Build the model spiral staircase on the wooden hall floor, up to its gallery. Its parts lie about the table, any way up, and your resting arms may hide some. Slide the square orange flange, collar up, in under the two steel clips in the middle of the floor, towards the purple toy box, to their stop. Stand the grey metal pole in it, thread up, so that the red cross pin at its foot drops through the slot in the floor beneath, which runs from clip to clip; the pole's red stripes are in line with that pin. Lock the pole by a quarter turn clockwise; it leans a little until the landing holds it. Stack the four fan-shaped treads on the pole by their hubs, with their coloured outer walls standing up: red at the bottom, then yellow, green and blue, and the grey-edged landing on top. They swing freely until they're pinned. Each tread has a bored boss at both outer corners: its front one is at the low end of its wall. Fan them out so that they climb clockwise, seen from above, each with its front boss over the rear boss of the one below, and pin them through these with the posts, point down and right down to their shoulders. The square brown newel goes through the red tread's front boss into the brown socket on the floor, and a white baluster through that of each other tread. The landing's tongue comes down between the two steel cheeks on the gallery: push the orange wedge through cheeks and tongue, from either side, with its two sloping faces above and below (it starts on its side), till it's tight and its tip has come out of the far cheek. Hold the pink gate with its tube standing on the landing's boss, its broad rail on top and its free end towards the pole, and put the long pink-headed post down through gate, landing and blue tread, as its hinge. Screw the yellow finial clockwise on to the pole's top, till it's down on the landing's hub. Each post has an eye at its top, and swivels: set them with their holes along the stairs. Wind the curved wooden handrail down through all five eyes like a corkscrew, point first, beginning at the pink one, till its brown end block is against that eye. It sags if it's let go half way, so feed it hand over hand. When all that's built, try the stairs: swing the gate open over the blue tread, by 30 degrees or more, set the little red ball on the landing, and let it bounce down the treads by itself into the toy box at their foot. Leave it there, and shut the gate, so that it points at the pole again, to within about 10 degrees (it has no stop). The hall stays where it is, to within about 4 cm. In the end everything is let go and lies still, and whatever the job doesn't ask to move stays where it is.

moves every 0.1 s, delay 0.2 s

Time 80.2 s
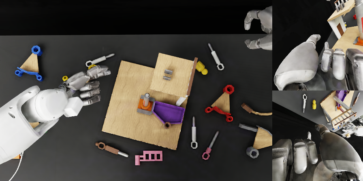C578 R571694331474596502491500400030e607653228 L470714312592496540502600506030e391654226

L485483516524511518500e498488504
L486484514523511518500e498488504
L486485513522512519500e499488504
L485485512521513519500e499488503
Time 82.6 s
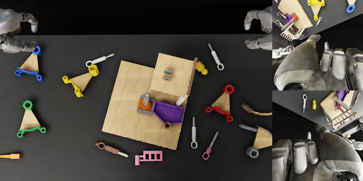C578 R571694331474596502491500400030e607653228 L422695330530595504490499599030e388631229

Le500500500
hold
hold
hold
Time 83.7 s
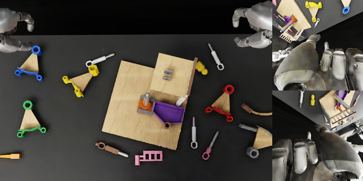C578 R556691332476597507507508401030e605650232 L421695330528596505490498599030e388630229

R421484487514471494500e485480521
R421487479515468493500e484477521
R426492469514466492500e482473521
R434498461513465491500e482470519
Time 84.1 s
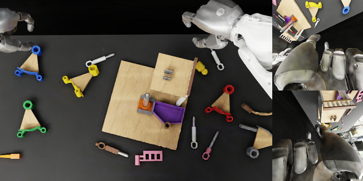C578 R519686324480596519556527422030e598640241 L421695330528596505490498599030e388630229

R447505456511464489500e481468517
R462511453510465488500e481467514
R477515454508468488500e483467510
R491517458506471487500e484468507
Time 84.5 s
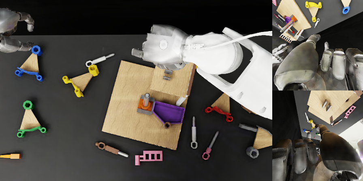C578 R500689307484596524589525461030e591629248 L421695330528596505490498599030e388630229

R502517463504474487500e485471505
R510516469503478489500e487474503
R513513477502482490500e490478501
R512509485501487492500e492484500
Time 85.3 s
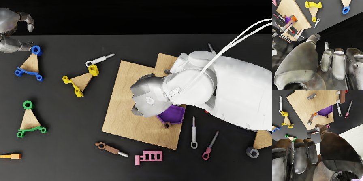C578 R504700285496597526599500513030e582612251 L421695330528596505490498599030e388630229

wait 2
R499510501e491499503
R498526506e474496508
R498526507e471496509
R499511503e485498504
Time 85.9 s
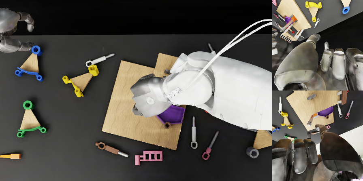C578 R503707287496597526599500513030e578611252 L421695330528596505490498599030e388630229

hold
hold
hold
hold
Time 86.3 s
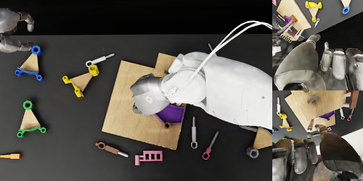C578 R503708288496596526599500513031e573610253 L421695330528596505490498599030e388630229

R499502501500501500505
R498504503501501500505
R498505503
R499505502e488495502
R500503501e487492501
R499502501
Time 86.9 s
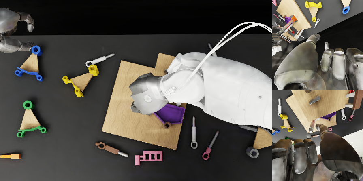C578 R503710289497596527599500512034e571610254 L421695330528596505490498599030e388630229

R499503501
R499504501500500499500
R500504501
R500504501e491496501
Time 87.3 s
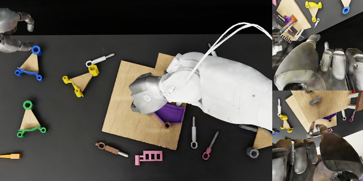C578 R502711289497596527599500512034e568609254 L421695330528596505490498599030e388630229

R500504501e490496501
R499502501
R500503501
R500504501
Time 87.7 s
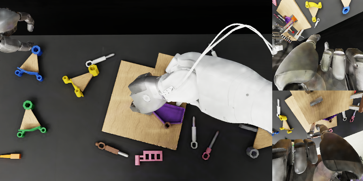C578 R502713290497596527599499512034e566609254 L421695330528596505490498599030e388630229

R500504501
R500504501
R500503500
R500501499501500500465
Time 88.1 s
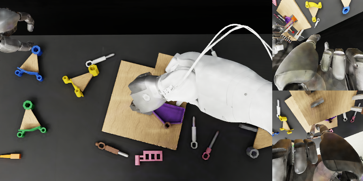C578 R502714290497596527599499512034e566610255 L421695330528596505490498599030e388630229

R500500500501500500465
R501500501500500500490
R501501500500500499489
R501501500500500499489e496497500
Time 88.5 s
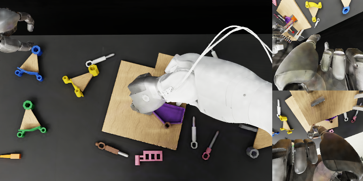C578 R502714290497596527599500512014e565610255 L421695330528596505490498599030e388630229

hold
hold
hold
hold
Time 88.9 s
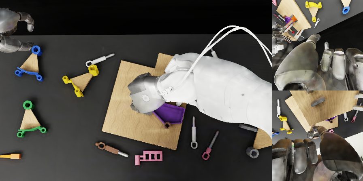C578 R502714290497596527599500512014e565610255 L421695330528596505490498599030e388630229

R501500500500503500490
R501500500500506500490
R501500500500512500490
R500500500500516500490
R500500500500516499490
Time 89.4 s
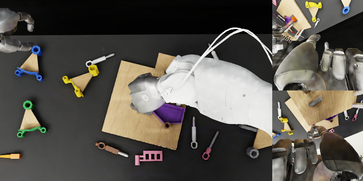C578 R502715290500596528600500501014e565609254 L421695330528596505490498599030e388630229

R501500500500516500490
R501500500500517500490
R500500500500518500490
R500500500500518500490
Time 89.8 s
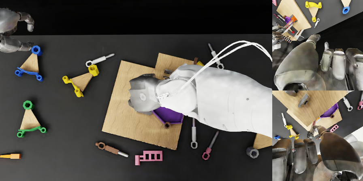C578 R501715290507596527597500476014e567608254 L421695330528596505490498599030e388630229

R500500500500518500490
R500500500500518500490
R500500500500518500490
R500500500500518500490
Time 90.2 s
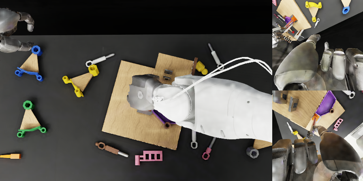C578 R501714290515596523585500447014e568608254 L421695330528596505490498599030e388630229

R500500500500518500490
R500500500500518500490
R500500500500517500490
R500500500500516500490
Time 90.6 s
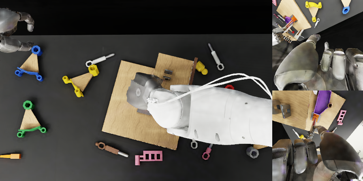C578 R501714291521596518567500425014e567609254 L421695330528596505490498599030e388630229

R500500500500517500490
R500500500500500500490
R500500500500500500490
R500500500500506500490
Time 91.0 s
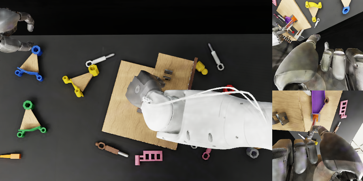C578 R501714291523596515556499417014e567611255 L421695330528596505490498599030e388630229

hold
hold
hold
R500500500500500500509
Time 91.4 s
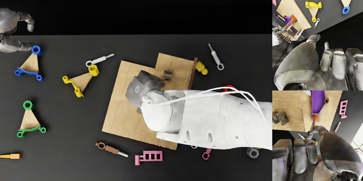C578 R501715291524596515554499416014e567611255 L421695330528596505490498599030e388630229

hold
hold
hold
hold
R500499500500500500514
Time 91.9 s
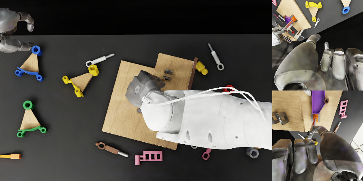C578 R501715291524596515554499416014e567611255 L421695330528596505490498599030e388630229

R499498500500500500513
R499498500500500500513
R499498500500500501510
R498493499500500501505
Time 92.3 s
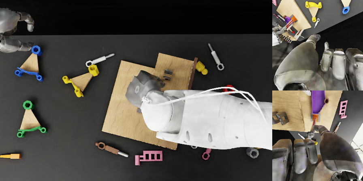C578 R501714291524596515554499416026e567610255 L421695330528596505490498599030e388630229

R497489499
R496485498
R496482497
R498489500
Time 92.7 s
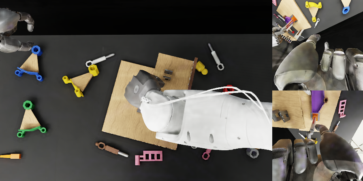C578 R500710290524596514554499416030e568608254 L421695330528596505490498599030e388630229

R499497501
hold
hold
R500492500
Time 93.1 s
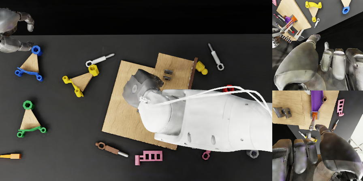C578 R499707290524596515554500416030e568605253 L421695330528596505490498599030e388630229

R500484500
R500480501
R500478501
R500487501
R500497500
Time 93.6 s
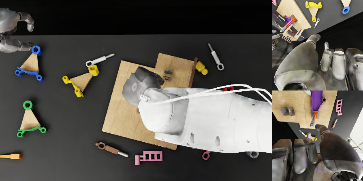C578 R499699290524596514554499416030e569602252 L421695330528596505490498599030e388630229

hold
hold
hold
hold
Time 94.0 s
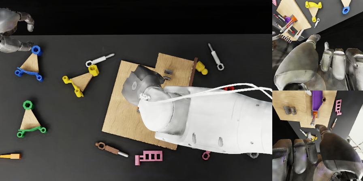C578 R499699290523596515554500416030e571602251 L421695330528596505490498599030e388630229

R499501499499501501500e503502500
R498502494495503506500e512508500
R499503489491505512500e526516499
R500503486488507518500e537524496
R502501486485510522500e545531491
R507498489485512525500e550535484
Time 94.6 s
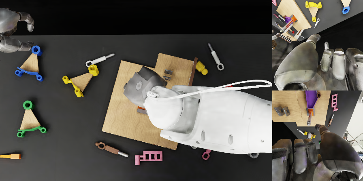C578 R498699286507600501548498412030e581608249 L421695330528596505490498599030e388630229

R514495492486514526500e553537475
R523492497488516525500e553536466
R533491502490518524500e550532458
R541491504493519522500e545526451
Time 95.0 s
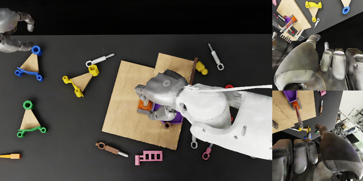C578 R504696282467593484531495405030e601622239 L421695330528596505490498599030e388630229

R547491505496519519500e538520448
R550493504497518515500e531512449
R549495503498516511500e523506453
R543495501500513508500e517502460
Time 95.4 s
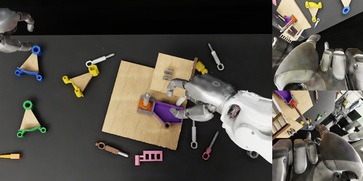C578 R523692284437577491505493400030e618631219 L421695330528596505490498599030e388630229

R533497499501510505500e511499470
R519499499500506502500e505498483
R507500500e502499494
hold
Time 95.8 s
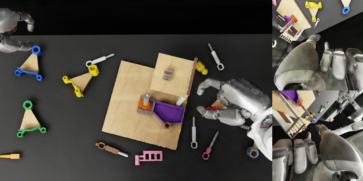C578 R537690284431572502491493401030e624632206 L421695330528596505490498599030e388630229

hold
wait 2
R501503501500501501500e500501500
R506513506501504501500e499505502
R512526511501508502500e498511504
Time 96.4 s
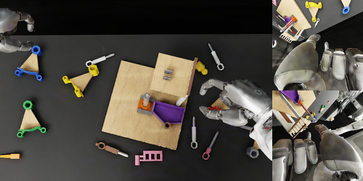C578 R538691285430571503489493401030e624634205 L421695330528596505490498599030e388630229

R518538512500512503500e497517504
R524548510500514502500e496521503
R528555505501515501500e495524501
R531559498502515500500e495526499
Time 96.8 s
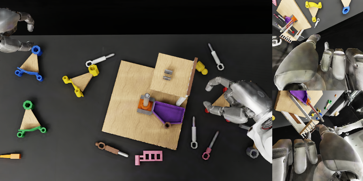C578 R546706290429569516473494404030e623639206 L421695330528596505490498599030e388630229

R532559491501515499500e494526496
R531554485501514498500e494525493
R527547481501511497500e495521492
R521535482501508497500e496516492
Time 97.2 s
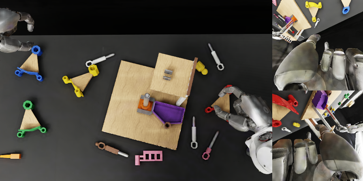C578 R561730288436569534451497413030e621649205 L421695330528596505490498599030e388630229

R512520489501504499500e498510495
R504508495e499504498
hold
hold
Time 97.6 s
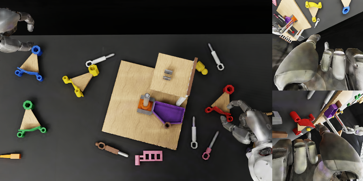C578 R567740283441570539445499417030e619654203 L421695330528596505490498599030e388630229

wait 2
R497502502
R495504503500501499500
R495505502
R497504502
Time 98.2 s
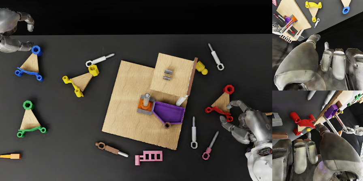C578 R566741283441571539444500417030e619655203 L421695330528596505490498599030e388630229

R497503502
R497503502
R497503502e498508495
R497503501e498508494
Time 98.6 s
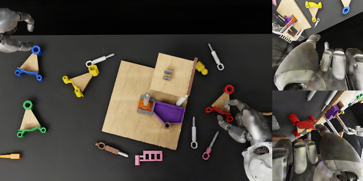C578 R564743284441571539444500417030e618657204 L421695330528596505490498599030e388630229

R498506498
R498503501
R497503501
R497503502
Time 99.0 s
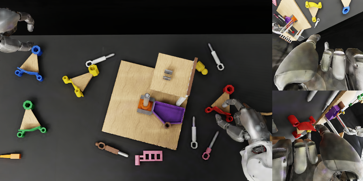C578 R563744285441571540444500417030e617659203 L421695330528596505490498599030e388630229

R498503502
R499502501e498506494
R498502501e498506493
R498505498
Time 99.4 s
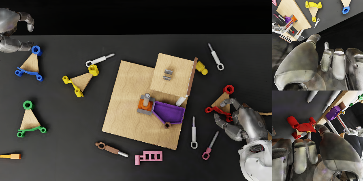C578 R562744286441570540444500417030e616661203 L421695330528596505490498599030e388630229

R498503501
R498503502
R498502501
R499501500500500500469
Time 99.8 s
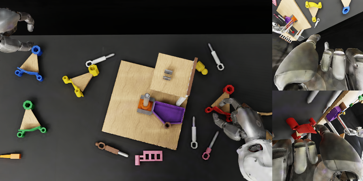C578 R562746286441571539444500417030e615663202 L421695330528596505490498599030e388630229

R500500500500500500469
hold
hold
hold
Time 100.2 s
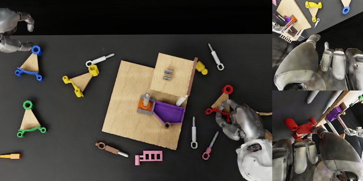C578 R561746286441571540444500417002e615663202 L421695330528596505490498599030e388630229

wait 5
R500494500
R500487500
R500470501
R501455501
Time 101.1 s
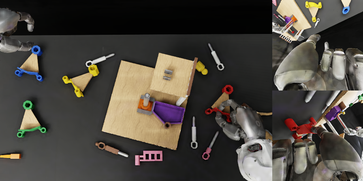C578 R561743286441571539444499417002e617660201 L421695330528596505490498599030e388630229

R503460501
R502471500
R501485500
R501497501
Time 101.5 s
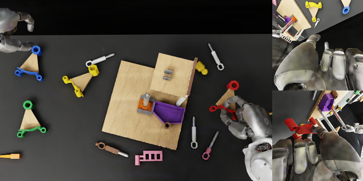C578 R561727286441571539444499417002e621652199 L421695330528596505490498599030e388630229

hold
hold
R494488501500498501500e502494500
R478460502500491503500e506482498
R463429498501482505500e509470495
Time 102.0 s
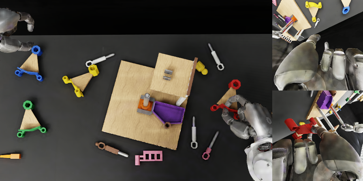C578 R560724286440570538445499416002e623647198 L421695330528596505490498599030e388630229

R453411486502476505500e510462490
R453412471502475503500e508463485
R462429465502478501500e505470483
R478458473501486500500e503482487
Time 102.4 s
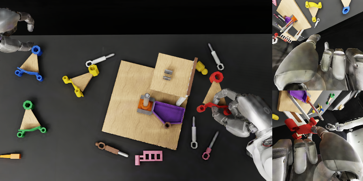C578 R540690279426565516476497403002e625636195 L421695330528596505490498599030e388630229

R493484490500495500500e501494494
R499497499
hold
hold
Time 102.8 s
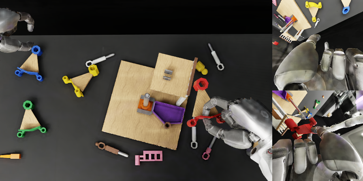C578 R535679272425565507488498401002e626630192 L421695330528596505490498599030e388630229

hold
R497501500e500502503
R488504501500498502500e498508511
R476508502500495503500e496513523
R465510501500492502500e493515533
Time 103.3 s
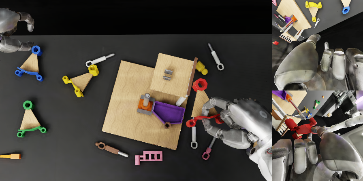C578 R532680273424565506489497401002e626632195 L421695330528596505490498599030e388630229

R460511500501490500500e489512540
R459515496502488498500e486507544
R462516495502488496500e484501543
R470515495502489495500e483495538
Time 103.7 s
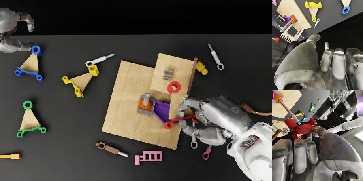C578 R515688271424565494506497400002e621636211 L421695330528596505490498599030e388630229

R480513495503491495500e486492529
R488507497503494496500e491494517
R495502499501498498500e496498507
hold
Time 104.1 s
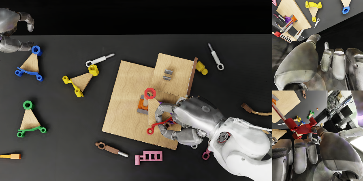C578 R507692270430570488517499401002e617635222 L421695330528596505490498599030e388630229

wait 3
R500501501
R500503501
R500504501
R500503501499500500500
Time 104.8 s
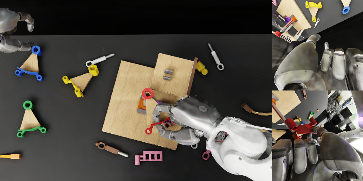C578 R507693270430571488516499401002e616635223 L421695330528596505490498599030e388630229

R500503501
R500503501499500499500
R500503500
R500503500
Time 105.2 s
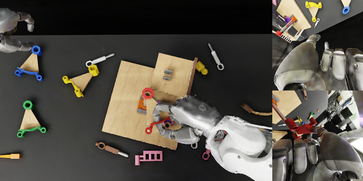C578 R507695270431571487516498401002e615635224 L421695330528596505490498599030e388630229

R500504500499500500500
R500504500
R499503500499500500500
R499503500498500499500
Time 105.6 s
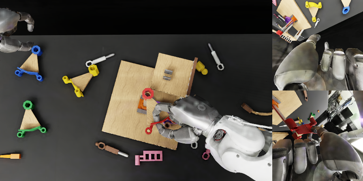C578 R507696271431571486516497401002e615635224 L421695330528596505490498599030e388630229

R500504499
R500504500
R500504500499500500500
R500503499
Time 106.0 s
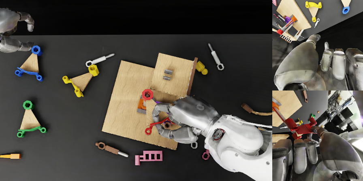C578 R507698271432571485516494401002e614636225 L421695330528596505490498599030e388630229

R500503499498500500500
R500504500
R500504500
R499503500499500500500
